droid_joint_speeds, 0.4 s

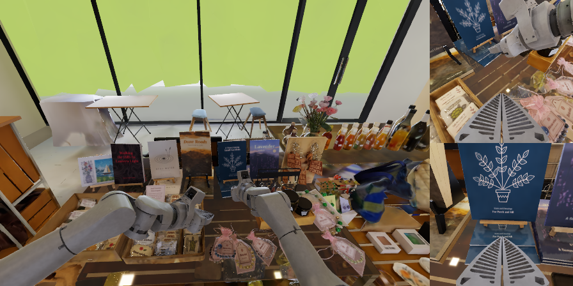R joints -38 -1 -16 -91 10 -49 -10, 705 -81 28, 78 13 -61, 16 -99 0, 0. L joints 38 53 34 -129 -61 54 15, 503 40 74, 53 -47 -71, -67 -75 0, 0. Base. Camera 48 24 674, 87 0 -50, 0 -100 0

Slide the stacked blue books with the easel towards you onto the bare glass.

[-0.04, 0.15, 0.02, -0.03, -0.03, -0.02, -0.22, 1.00, 0.00, 0.00, 0.00, 0.00, 0.00, 0.00, 0.00, 1.00, 0.000, 0.000, 0.000]
